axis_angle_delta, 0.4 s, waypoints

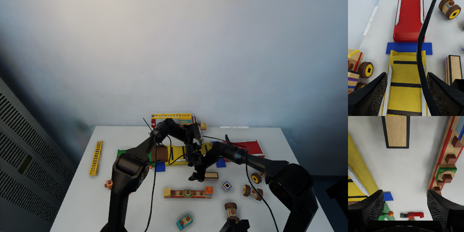R 283 14 88, 0 51 -86, -100 0 0, 63. L 416 -22 142, 17 -67 -72, -98 -14 -10, 59. Camera -112 80 872, 70 2 -72, 1 -100 -1

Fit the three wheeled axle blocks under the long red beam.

right position: -3.7 -0.2 -1.4; rotation: -0.64 -0.13 0.76 0.2; gripper: 6.2
left position: -0.1 0.0 -0.1; rotation: 0.42 0.90 -0.06 0.2; gripper: 5.9
